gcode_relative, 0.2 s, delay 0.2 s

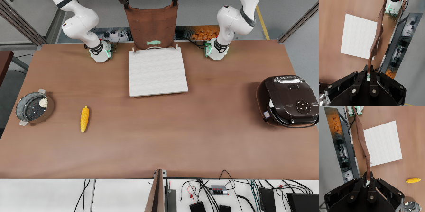R 66 -167 517, -3 2 -100, 99 -14 -3, 12. L 45 102 518, -4 -2 -100, -95 -32 5, 12. Camera 853 20 1052, -33 -1 -94, 0 100 -1

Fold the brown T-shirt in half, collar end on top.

T1 G91 G1 X19.6 Y1.4 Z-21.5 A0.1 B3.2 C2.4 S0.0
T2 G91 G1 X20.2 Y2.1 Z-21.5 A-0.7 B3.0 C-2.2 S0.0
